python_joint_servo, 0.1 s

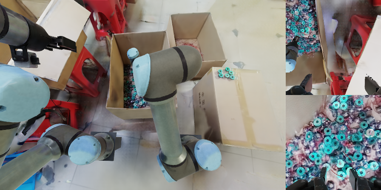R joints 110 -40 95 -141 -100 -32, 561 34 245, -1 -19 -98, -80 58 -11, 41. L joints 72 -126 113 -103 -82 -14, 375 325 796, 45 2 -89, 2 100 3, 87. Camera 68 5 1151, 33 2 -94, 3 -100 -1
right.servo_j([1.921, -0.705, 1.660, -2.464, -1.751, -0.564])
right.gripper.move(0.041)
left.servo_j([1.260, -2.193, 1.971, -1.803, -1.423, -0.239])
left.gripper.move(0.087)

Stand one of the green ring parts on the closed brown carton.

right.servo_j([1.919, -0.542, 1.542, -2.468, -1.702, -0.626])
